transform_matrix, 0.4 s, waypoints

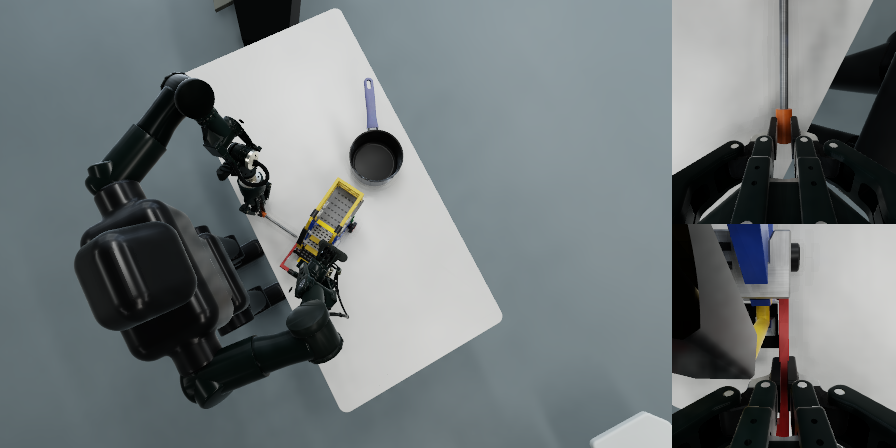R 301 -135 59, 3 2 -100, 48 -88 0, 7. L 231 127 46, -15 -40 -90, -83 -44 33, 15. Camera 320 -207 1512, 7 13 -99, 88 -47 0
right matrix: 0.878 0.477 0.032 0.301 0.476 -0.879 0.018 -0.135 0.037 -0.001 -0.999 0.059; gripper: 0.007
left matrix: 0.535 -0.832 -0.147 0.231 -0.800 -0.444 -0.403 0.127 0.270 0.333 -0.903 0.046; gripper: 0.015

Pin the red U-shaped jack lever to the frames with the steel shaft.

right matrix: 0.878 0.478 0.031 0.301 0.477 -0.879 0.018 -0.136 0.036 -0.001 -0.999 0.058; gripper: 0.000
left matrix: 0.541 -0.829 -0.142 0.270 -0.796 -0.450 -0.406 0.054 0.273 0.333 -0.903 0.045; gripper: 0.000
